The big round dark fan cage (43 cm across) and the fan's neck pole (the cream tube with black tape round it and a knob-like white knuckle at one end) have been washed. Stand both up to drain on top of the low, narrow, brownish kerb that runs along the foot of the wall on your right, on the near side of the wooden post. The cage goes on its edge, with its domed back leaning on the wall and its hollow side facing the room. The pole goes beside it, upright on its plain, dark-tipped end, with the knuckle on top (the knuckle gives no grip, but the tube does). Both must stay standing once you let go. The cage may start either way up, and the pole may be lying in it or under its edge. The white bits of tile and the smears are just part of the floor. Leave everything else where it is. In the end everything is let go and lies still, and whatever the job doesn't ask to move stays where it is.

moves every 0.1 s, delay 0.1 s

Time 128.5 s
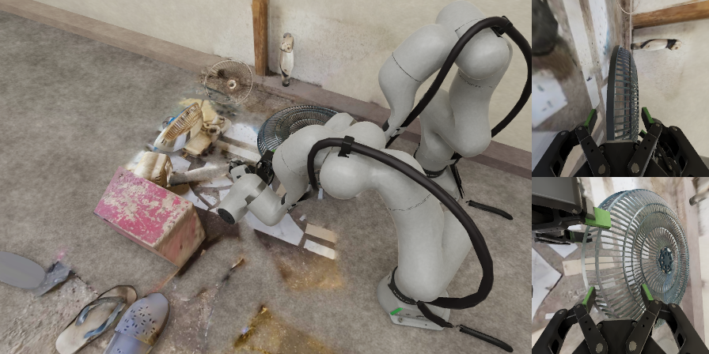C555 R537785460490587548548462579091e625646453 L510790471546528585513404524090e552681388

R535500547505506488500 L499494516500496499500
R535500547505506488500 L498491514500496499500
R535500547505506488500 L497487511500496499500
R535500547505506488500 L496484509501496499500
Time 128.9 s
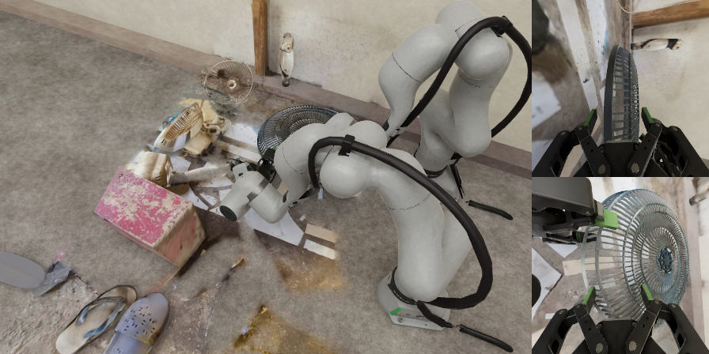C555 R537785460490587548548462579091e625646453 L511791474546528584513404524090e553681389

R535500547505506488500 L495481508501496499500
R535500547505506488500 L496483508500496498500
R535500547505506488500 L496486507500496498500
R535500547505506488500 L497489506500496498500
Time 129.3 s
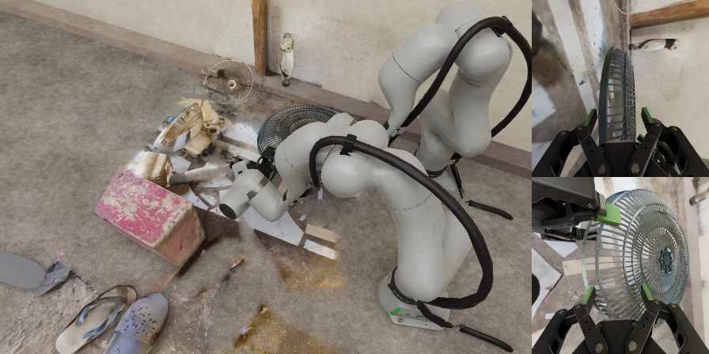C555 R537785460490587548548462579091e625646453 L511788474545528585514404524090e553680389

R535500547505506488500 L498491505500496498500
R535500547505506488500 L498491505500496498500
R535500547505507488500 L498491505500496498500
R535500547505507488500 L498491505500496498500
R535500547505507488500 L498491505500496498500
R535500547505506488500 L499492505499496498500
R535500547505506488500 L500494503499497498500
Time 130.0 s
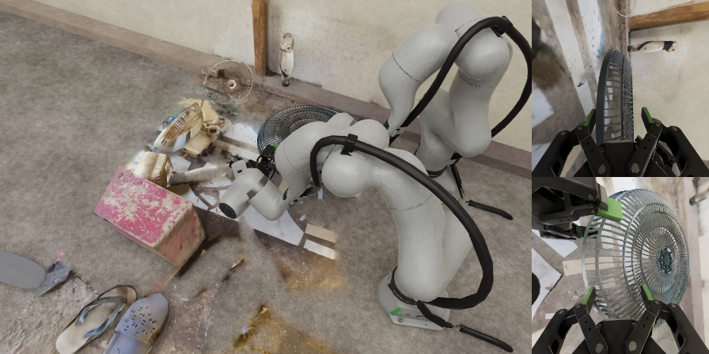C555 R537785460490587548548462579091e625646453 L510787475544527585514404524090e554679388

R535500547505506488500 L502497501
R535500547505506488500 L502498500
R535500547505506488500
R535500547505506488500
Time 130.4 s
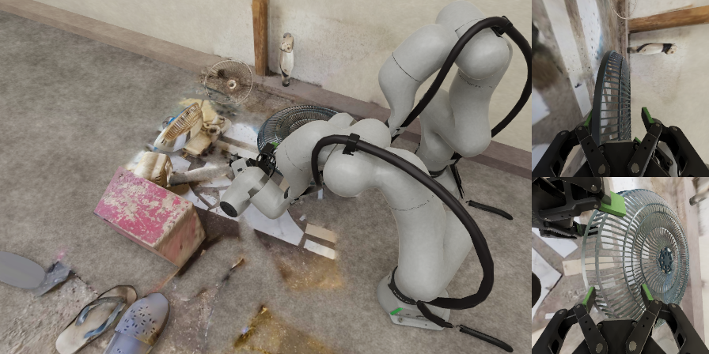C555 R537785460490587548548462579091e625646453 L510786476543527586512404524090e554678388

R535500547505506488500
R535500547505506488500
R535500547505506488500
R535500547505507488500
R535500547505507488500
R535500547505507488500
